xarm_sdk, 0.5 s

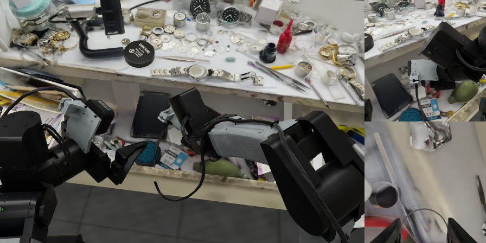R 383 9 39, 67 0 -74, 67 -42 61, 42. L 214 154 241, 78 -55 -29, -57 -82 0, 98. Camera -121 0 779, 56 7 -82, 14 -99 1
right.set_servo_cartesian([382.9, 9.4, 38.7, 140.4, -16.1, 71.0])
right.set_gripper_position(366)
left.set_servo_cartesian([213.9, 153.8, 241.1, 179.4, -72.9, -34.4])
left.set_gripper_position(847)

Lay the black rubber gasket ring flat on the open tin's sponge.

right.set_servo_cartesian([370.3, 19.0, 59.5, 141.2, -20.1, 70.6])
right.set_gripper_position(325)
left.set_servo_cartesian([213.7, 153.6, 241.1, 179.3, -72.9, -34.3])
left.set_gripper_position(848)
